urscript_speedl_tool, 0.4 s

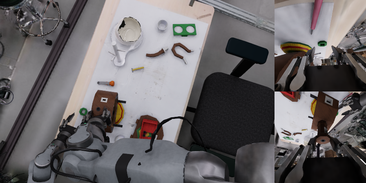R -138 751 33, -10 89 44, -98 -1 -20, 44. L -277 1000 12, 24 70 67, -94 0 34, 56. Camera 1037, 1 99 13, 100 -1 0

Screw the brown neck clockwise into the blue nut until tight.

speedl(in_tool([0.001, 0.002, 0.000, 0.00, 0.01, 0.00]), a=5) # right
rq_move(102) # right
speedl(in_tool([0.000, 0.000, 0.000, 0.00, 0.00, 0.00]), a=5) # left
rq_move(113) # left
